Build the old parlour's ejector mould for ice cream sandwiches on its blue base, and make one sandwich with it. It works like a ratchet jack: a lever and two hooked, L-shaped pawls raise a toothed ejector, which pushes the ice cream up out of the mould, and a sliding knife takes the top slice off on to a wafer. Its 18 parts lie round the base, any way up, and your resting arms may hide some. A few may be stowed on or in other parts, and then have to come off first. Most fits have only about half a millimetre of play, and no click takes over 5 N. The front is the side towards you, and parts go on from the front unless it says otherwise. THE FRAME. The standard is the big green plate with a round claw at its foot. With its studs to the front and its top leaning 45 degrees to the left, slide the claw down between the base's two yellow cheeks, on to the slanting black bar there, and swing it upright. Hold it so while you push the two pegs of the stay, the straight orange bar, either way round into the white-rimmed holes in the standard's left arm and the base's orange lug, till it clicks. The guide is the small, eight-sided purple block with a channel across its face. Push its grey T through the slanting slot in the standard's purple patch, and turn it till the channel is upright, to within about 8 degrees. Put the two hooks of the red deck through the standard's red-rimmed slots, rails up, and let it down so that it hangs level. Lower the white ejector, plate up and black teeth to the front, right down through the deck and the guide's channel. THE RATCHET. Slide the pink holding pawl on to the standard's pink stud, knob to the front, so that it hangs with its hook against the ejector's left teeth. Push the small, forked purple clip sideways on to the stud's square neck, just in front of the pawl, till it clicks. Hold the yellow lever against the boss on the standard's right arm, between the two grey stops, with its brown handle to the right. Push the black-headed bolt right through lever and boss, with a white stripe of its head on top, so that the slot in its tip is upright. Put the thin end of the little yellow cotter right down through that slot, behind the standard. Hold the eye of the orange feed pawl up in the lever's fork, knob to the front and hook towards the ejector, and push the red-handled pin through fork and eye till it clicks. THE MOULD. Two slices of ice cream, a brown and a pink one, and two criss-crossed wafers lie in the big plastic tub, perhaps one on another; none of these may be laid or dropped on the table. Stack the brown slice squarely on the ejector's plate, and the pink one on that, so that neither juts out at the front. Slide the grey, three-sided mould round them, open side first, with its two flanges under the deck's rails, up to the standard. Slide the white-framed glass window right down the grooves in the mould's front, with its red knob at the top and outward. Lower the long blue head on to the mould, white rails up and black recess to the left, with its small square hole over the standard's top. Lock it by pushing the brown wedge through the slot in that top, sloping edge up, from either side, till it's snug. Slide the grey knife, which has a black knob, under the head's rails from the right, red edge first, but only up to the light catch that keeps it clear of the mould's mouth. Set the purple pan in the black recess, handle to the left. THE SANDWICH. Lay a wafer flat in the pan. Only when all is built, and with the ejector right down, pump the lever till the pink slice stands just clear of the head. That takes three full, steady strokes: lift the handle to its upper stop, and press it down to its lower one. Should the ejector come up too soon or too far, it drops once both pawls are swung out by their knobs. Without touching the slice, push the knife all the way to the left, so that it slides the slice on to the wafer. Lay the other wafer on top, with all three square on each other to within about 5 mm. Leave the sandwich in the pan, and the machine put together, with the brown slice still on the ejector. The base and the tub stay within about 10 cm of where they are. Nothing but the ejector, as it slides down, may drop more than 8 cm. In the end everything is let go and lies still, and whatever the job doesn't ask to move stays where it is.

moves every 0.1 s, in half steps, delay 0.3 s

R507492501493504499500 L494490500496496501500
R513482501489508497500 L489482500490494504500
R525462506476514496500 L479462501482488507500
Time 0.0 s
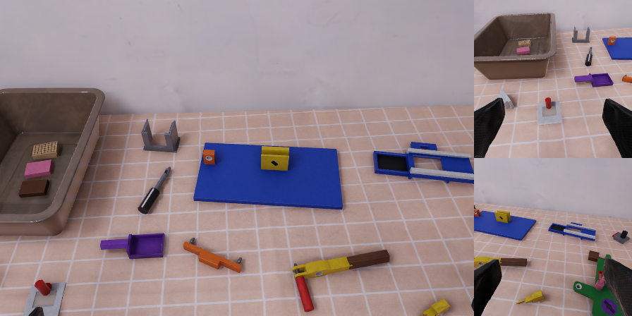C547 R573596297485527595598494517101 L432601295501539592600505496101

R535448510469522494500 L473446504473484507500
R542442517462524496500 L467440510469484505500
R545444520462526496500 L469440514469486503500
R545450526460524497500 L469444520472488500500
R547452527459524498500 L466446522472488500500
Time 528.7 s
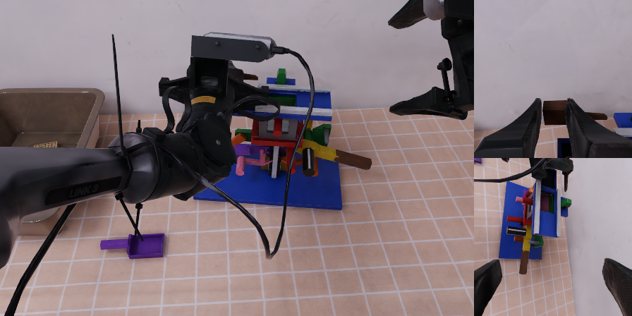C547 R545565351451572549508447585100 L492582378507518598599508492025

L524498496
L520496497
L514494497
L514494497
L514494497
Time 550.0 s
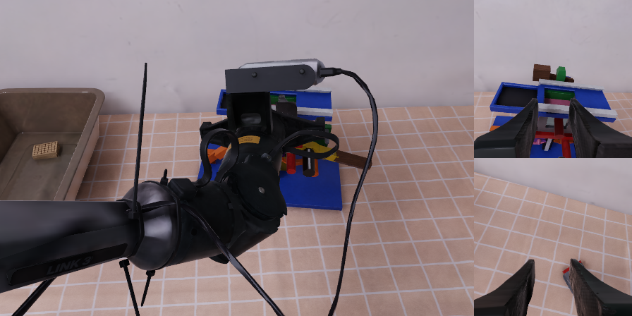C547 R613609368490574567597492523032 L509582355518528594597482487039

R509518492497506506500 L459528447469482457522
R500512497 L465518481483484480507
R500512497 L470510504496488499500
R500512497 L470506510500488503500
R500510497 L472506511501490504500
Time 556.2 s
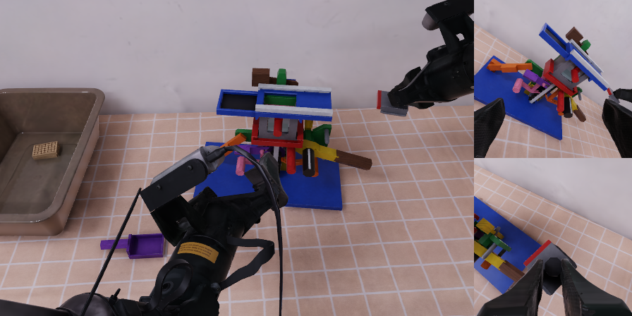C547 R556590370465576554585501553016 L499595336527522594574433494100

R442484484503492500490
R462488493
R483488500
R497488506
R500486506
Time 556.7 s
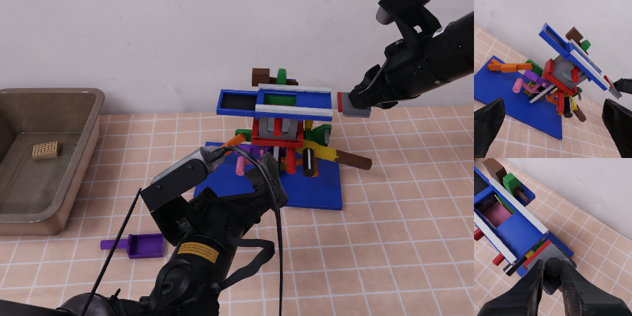C547 R540585363460578549578500563016 L499595336527522594574433494100

R500486506
R500486506
R500488506
R500490503
R500492500
R500496500
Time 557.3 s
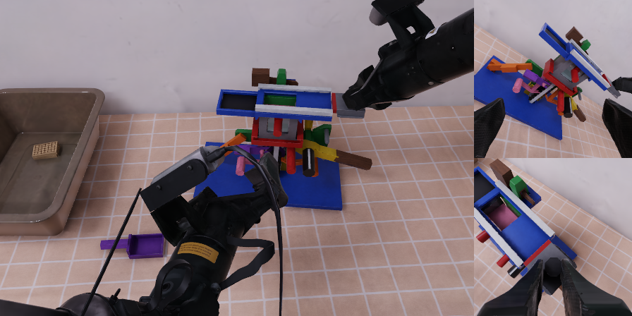C547 R539585363460577549578500563016 L499595336527522594574433494100

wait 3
R497502500
R497502500501502499490
R497502500
R497502500
R497504497
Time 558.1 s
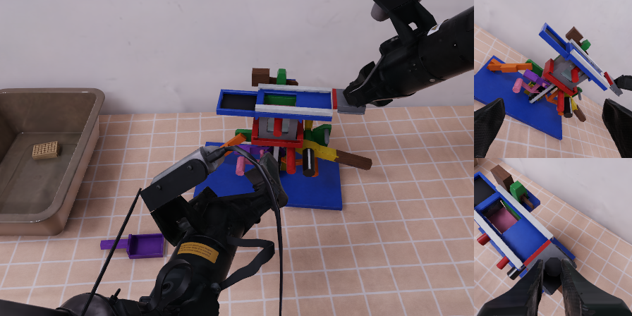C547 R539584363460576551578499562016 L499595336527522594574433494100

R496504499
R496504499
R496504499
R494504500
R494504500
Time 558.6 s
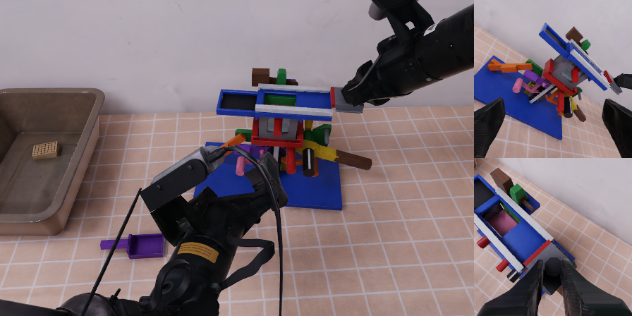C547 R538583364461576552579498562016 L499595336527522594574433494100

R494504500
R493504501
R493504501
R494504503
R494504503
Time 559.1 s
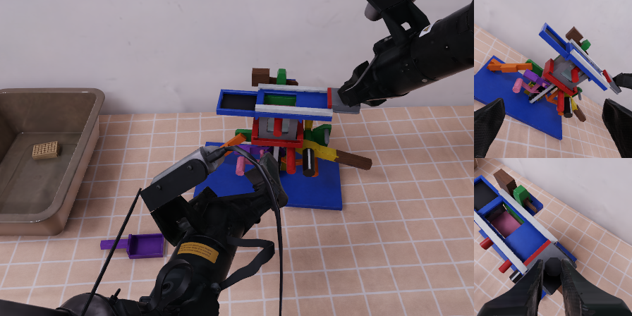C547 R537583363461576552579498562016 L499595336527522594574433494100

R496504504
R496504504
R497504503
R497504503
R497504503
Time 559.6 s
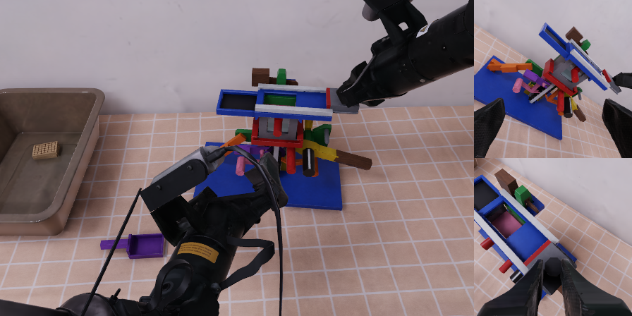C547 R536583363461576552579498562016 L499595336527522594574433494100

R497504503
R497504503
hold
hold
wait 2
R499500501
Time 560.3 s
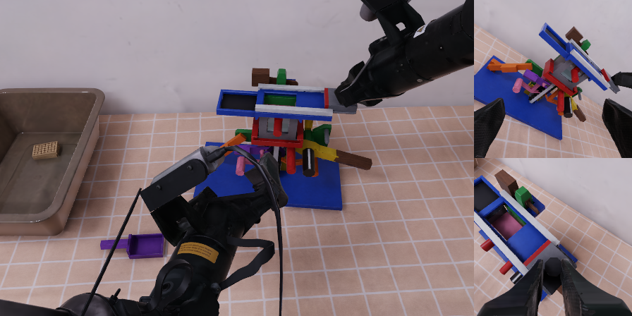C547 R536584364461576552579498562016 L499595336527522594574433494100

R496498501
R490498501501500501490
R484498501
R487498501
R484496501
R484496501
R487496501
R486496503
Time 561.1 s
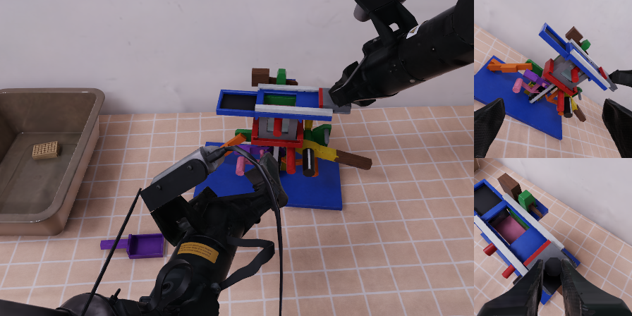C547 R534584364461576552579499562016 L499595336527522594574433494100

R486496503
R489496503
R489498503
R486496503
R489496503
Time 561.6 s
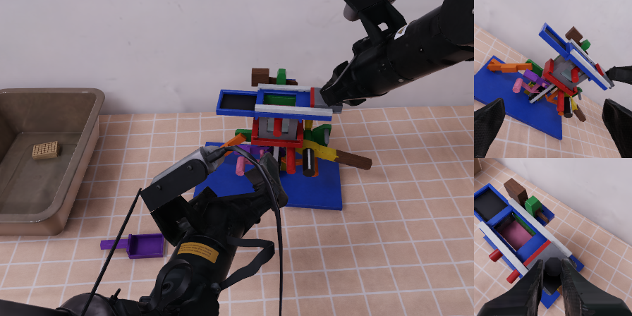C547 R531584364461576552579499562016 L499595336527522594574433494100

R487496501
R486496503
R489496503
R493498501
hold
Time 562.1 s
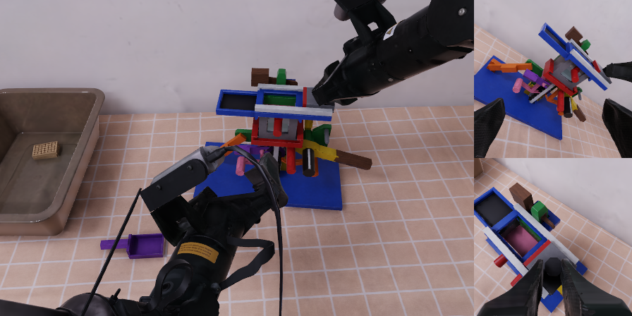C547 R528584365461576552579499561016 L499595336527522594574433494100

hold
hold
R501500501500500500514 L507502501500508508460
R501502501500500500506 L511506503498516518460
L523516500498534538460
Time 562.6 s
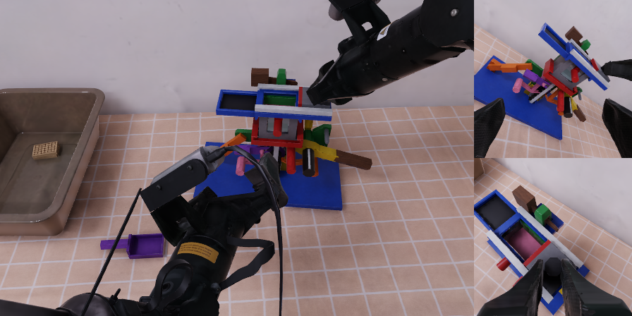C547 R527584365461576552579499561016 L499595336527522594574433494100

R500506497 L525522497497548554465
R503502492 L520526492498556564477
R507498487 L511530486500558568492
R519482473494502503500 L494538480502556571500
R527468456490504507500 L482540479504554572500
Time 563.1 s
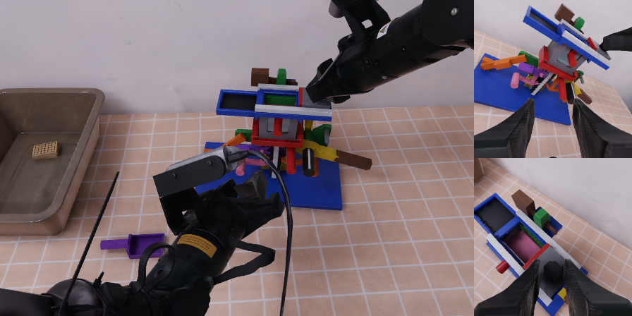C547 R527583365461575553579498561021 L502598336538530587584449481035

R533474445480510523500 L465544479505552574500
R534490441471516537500 L453544479507550575500
R531508449464524555500 L436546478505548576500
R526518458461528566500 L424544480505546576500
R514512472473520549540 L407542482504542578500
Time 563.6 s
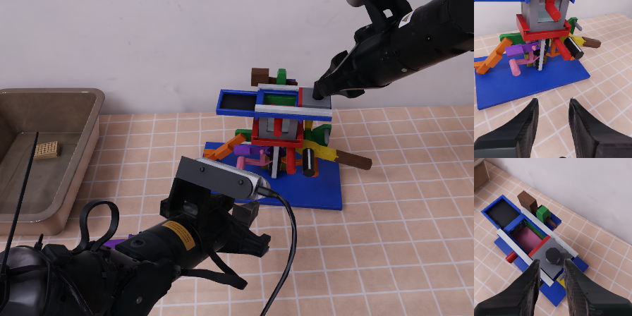C547 R530578361458574552581505558021 L500607332549552570584492447031

R503504480484508527540 L397540484502540579500
R499498484493500510540 L387536485502538579500
R499498484496498504540 L378532485500536579500
R500500486497498503533 L373522488500534576500
R500500486497498503516 L369516489498530575500
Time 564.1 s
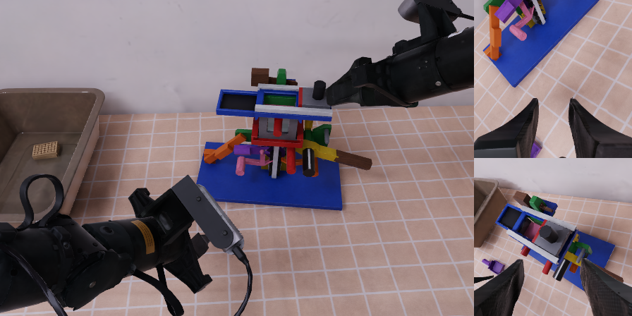C547 R534580356444568547582539541061 L483616328536574557557532424031

R500502489 L370506491497526571500
R500502492 L370500491497522568500
R500502497 L410498494498514547500
L448496495497506525500
L476496498499500510500
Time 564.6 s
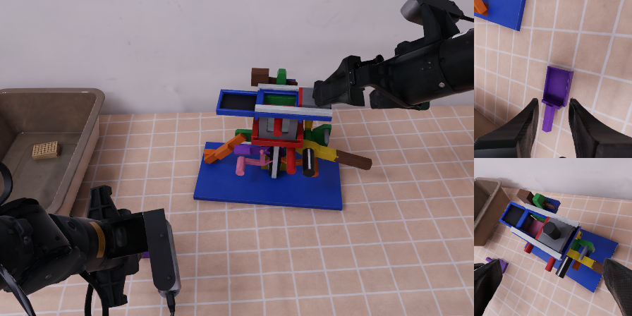C547 R534580355442568546581541541099 L459620326508586551516550415031

L487494499
L490492501
L490494501
L493494501
L496496501
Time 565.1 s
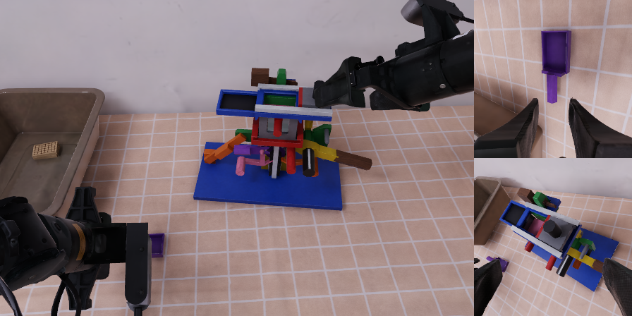C547 R534580354442568546581541541099 L451620325498587550503550413031

L499496501
L500496503
hold
hold
hold
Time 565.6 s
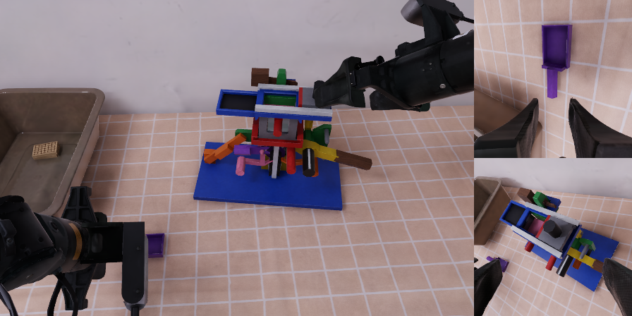C547 R534580354442568546581541541099 L450620325496587550504550413031

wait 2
L500514508
L498528516
L500536523
L504536524
L506532523
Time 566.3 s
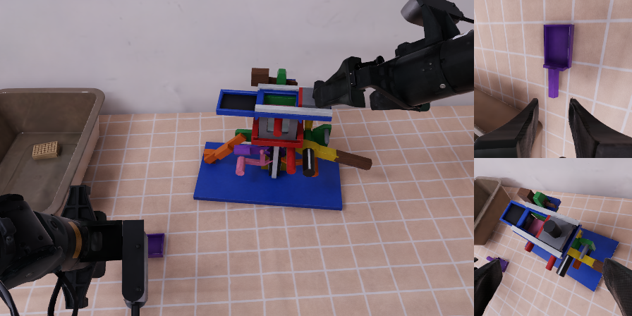C547 R534580354442568546581541541099 L449620325496587550505550413031

L507528518
L506520511
L506518509
L506518509
L506520509
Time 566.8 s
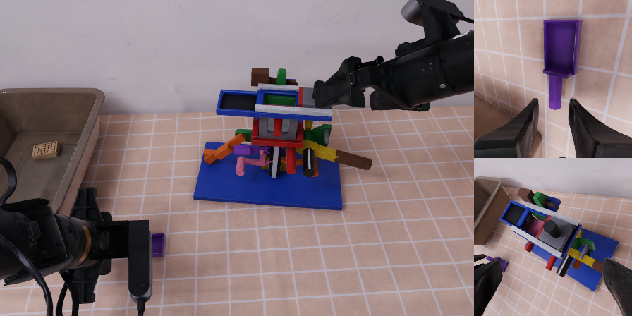C547 R534580354442568546581541541099 L449626329495587550505550414031

L506522509
L507520507
L507514504
L507510501
L506508500
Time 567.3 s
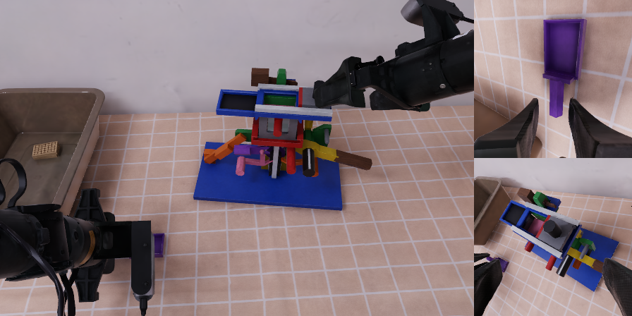C547 R534580354442568546581541541099 L449629331495586550505551414031

L504508499
L504508499499502499477
L504508499499502499477
L504506499499502499490
L503506497499502499495
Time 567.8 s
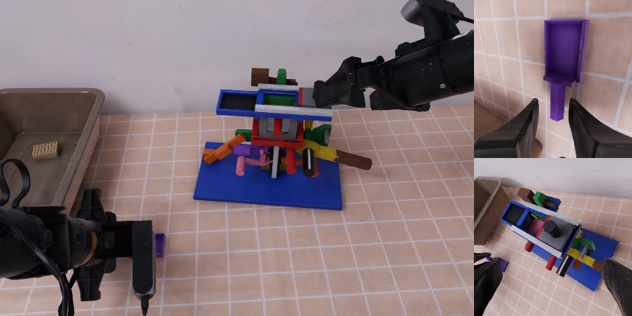C547 R534580354442568546581541541099 L449629332495586551505551414024

L503504497500502500495
L501504496499500501495
L501504496
L499504496
L497504497
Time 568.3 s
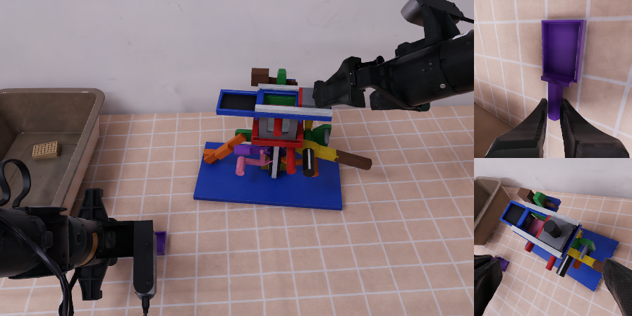C547 R534580354442568546581541541099 L449629332497586551504551414013

L497502497
L500502497
L500502497
hold
hold
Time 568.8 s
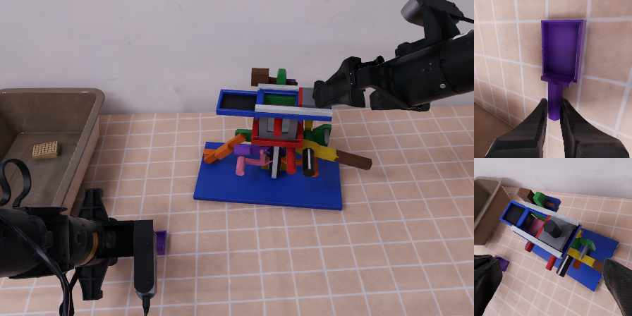C547 R534580354442568546581541541099 L449629332497586551505551414013

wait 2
L499494499
L500486500
L499466501
L497446506503500500490
L504418524510500499490
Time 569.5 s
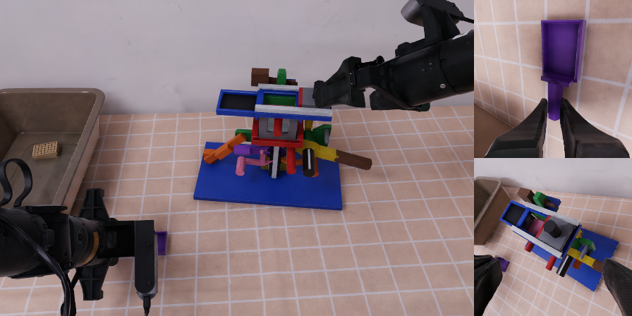C547 R534580354442568546581541541099 L450629332497586550505550414013

L514398543516500496490
L525378565521500496490
L532366581525500494490
L538354586527500496490
L539348585528500495490
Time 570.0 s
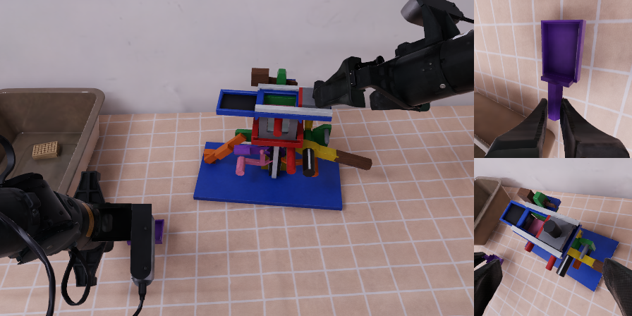C547 R534580354442568546581541541100 L450620334495586551503551414013

L542352579524500496490
L543358575521500496490
L546376567514502497490
L549390561507502499490
L555398553504504499490
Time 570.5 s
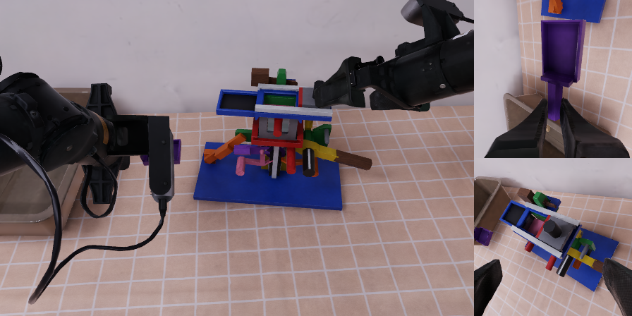C547 R534580354442568546581541541100 L459594351497577563503563423013

L558400547501506499490
L559422537497508500490
L561442530493510501490
L556480520486510503490
L552506516484510504490
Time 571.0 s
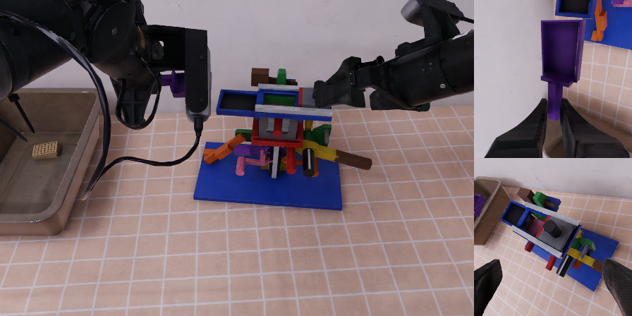C547 R534580354442568546581541541100 L471576364500576565500565424013

L540524512484508504490
L531528509487506504490
L517528506493504501490
L508526506
L501508507
